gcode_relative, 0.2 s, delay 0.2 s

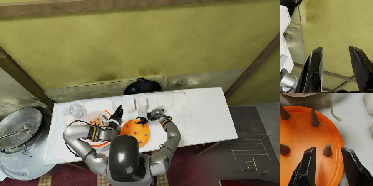R 314 -37 74, -1 76 -65, 100 1 -1, 31. L 301 54 291, 93 -32 -15, 22 19 96, 30. Camera -88 -49 1114, 52 -1 -86, -1 -100 0

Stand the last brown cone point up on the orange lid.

T1 G91 G1 X1.6 Y-6.0 Z17.0 A0.0 B0.0 C0.0 S31.3
T2 G91 G1 X0.0 Y0.0 Z0.0 A0.0 B0.0 C0.0 S31.3
